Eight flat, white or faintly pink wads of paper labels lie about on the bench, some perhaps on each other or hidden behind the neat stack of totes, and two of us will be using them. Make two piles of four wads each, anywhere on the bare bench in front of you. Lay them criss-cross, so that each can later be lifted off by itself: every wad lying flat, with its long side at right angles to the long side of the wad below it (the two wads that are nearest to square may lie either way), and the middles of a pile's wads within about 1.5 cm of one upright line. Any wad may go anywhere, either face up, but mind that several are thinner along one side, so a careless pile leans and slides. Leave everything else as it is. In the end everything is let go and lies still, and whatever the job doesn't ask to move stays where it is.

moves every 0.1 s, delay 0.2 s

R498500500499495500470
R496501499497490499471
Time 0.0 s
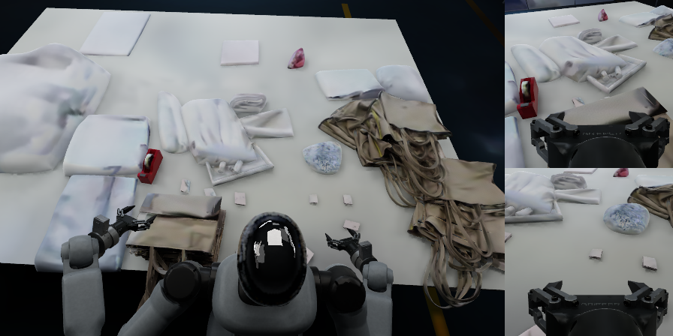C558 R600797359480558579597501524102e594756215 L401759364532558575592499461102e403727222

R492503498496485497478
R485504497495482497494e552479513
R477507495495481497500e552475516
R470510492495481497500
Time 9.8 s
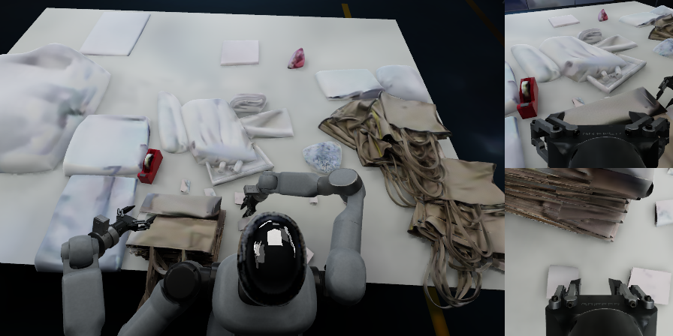C558 R493831390458590490479502598045e593715367 L401759364532558575592499461102e403727222

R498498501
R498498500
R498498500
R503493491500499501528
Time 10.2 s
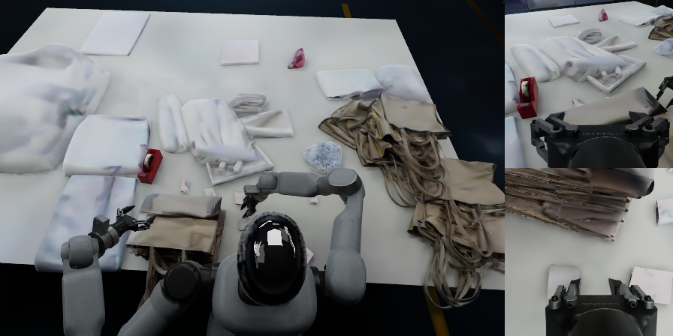C558 R493831392458590491480501598045e593715367 L401759364532558575592499461102e403727222

R508490484500498501528
R508492487501498501521
R508495489501499500506
R509497488
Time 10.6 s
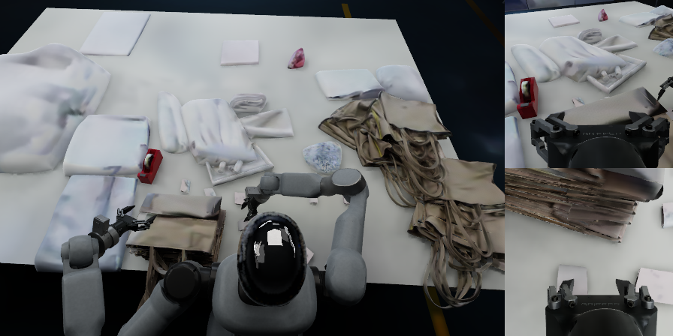C558 R494828388456589490478500598072e596713366 L401759364532558575592499461102e403727222

R508497489500499500500
R506498491
R505498494
R505499495501499500500
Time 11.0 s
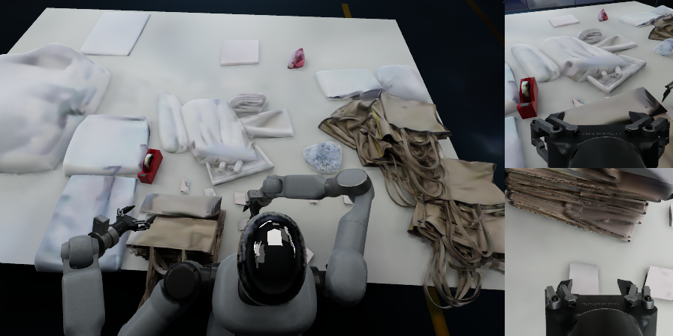C558 R497827383457589490478501597072e600712365 L401759364532558575592499461102e403727222

R505499495
R504499495
R504498495
R504499497500499500500
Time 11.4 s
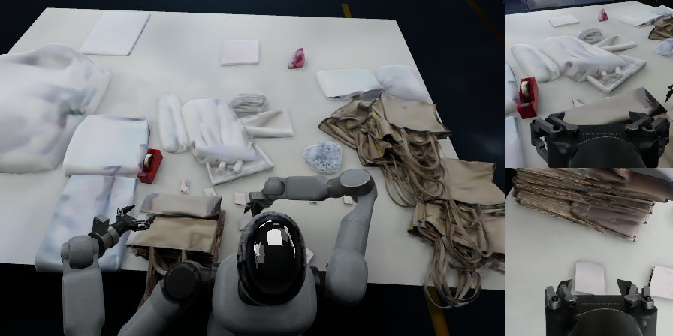C558 R498827381456589490477500597072e602711364 L401759364532558575592499461102e403727222

R503500499
hold
hold
hold
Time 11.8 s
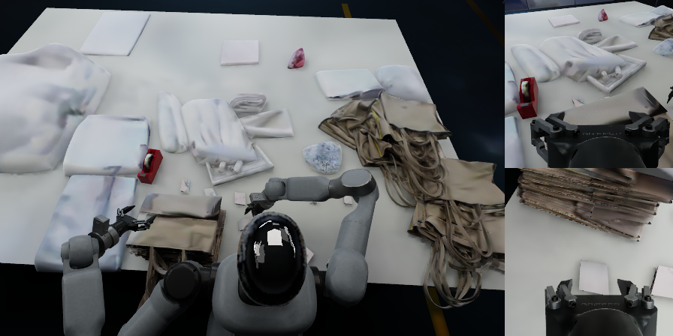C558 R499826380456589489476500597072e602711364 L401759364532558575592499461102e403727222

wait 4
R496507499
R494512498
R492514496
R493512498
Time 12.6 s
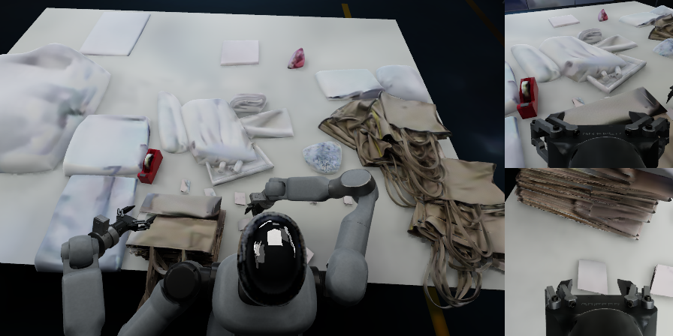C558 R498829380457589489476500597072e601712364 L401759364532558575592499461102e403727222

R496507499
R498506499
R499506500
R499508499
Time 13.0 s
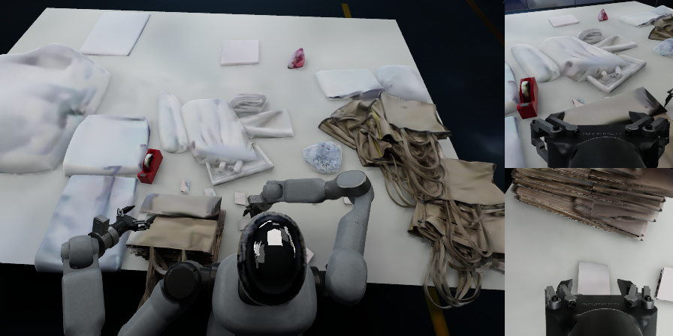C558 R497832380457589489476500597072e599715365 L401759364532558575592499461102e403727222

R499507499
R499507499
R499507500
R499505500
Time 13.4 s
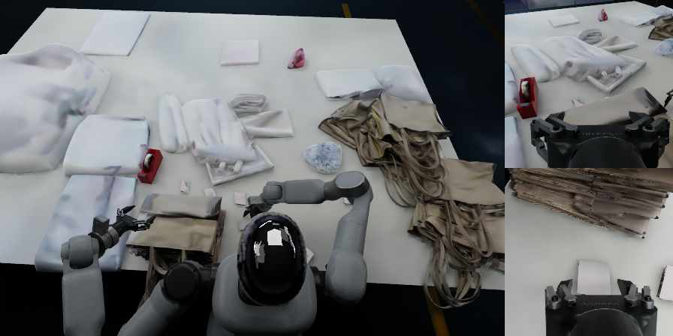C558 R497834380457589489476500597072e599716365 L401759364532558575592499461102e403727222

R498502499
R498501499
R498501499
hold
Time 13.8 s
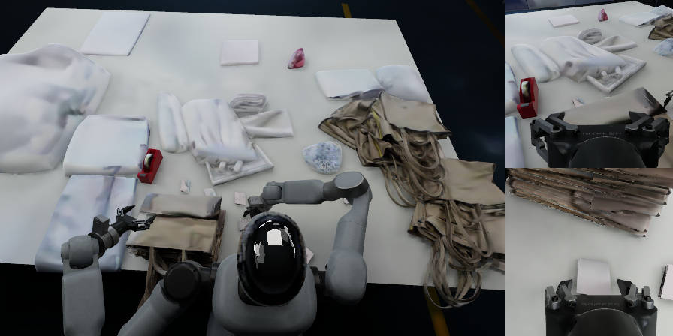C558 R497835380457589489476500597072e599717365 L401759364532558575592499461102e403727222

R499500499500501500471
R499500500500501500471
R499500499500500501479
R499500500500500501495
hold
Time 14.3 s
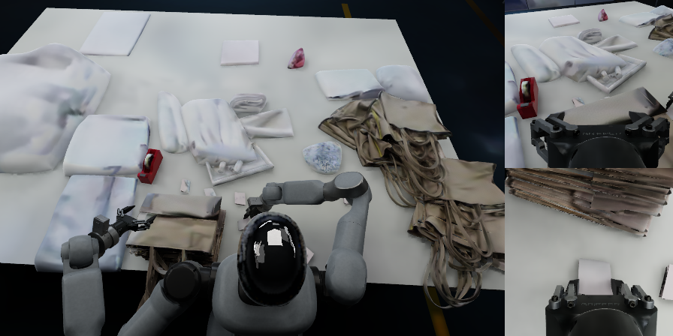C558 R496836379456589489476500597048e599717365 L401759364532558575592499461102e403727222

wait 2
R500490500500500500506
R500480500
R496481515501501500500
R493490529500503500500
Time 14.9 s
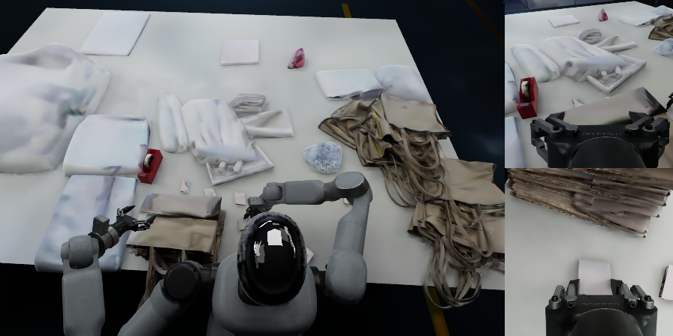C558 R496832380456589490477500597048e599716365 L401759364532558575592499461102e403727222

R494496532500503500500
R493497534501503500500
R493499534500504500500e489510502
R492499532500504500500e490513502
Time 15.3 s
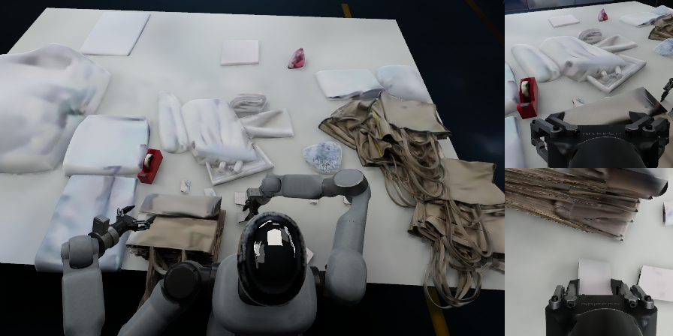C558 R495830391456589491480500598048e596715366 L401759364532558575592499461102e403727222

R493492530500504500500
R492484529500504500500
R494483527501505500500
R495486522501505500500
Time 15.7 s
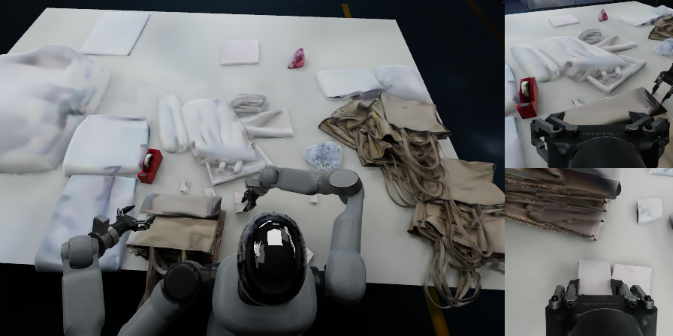C558 R492827403456589493486500599048e592717367 L401759364532558575592499461102e403727222

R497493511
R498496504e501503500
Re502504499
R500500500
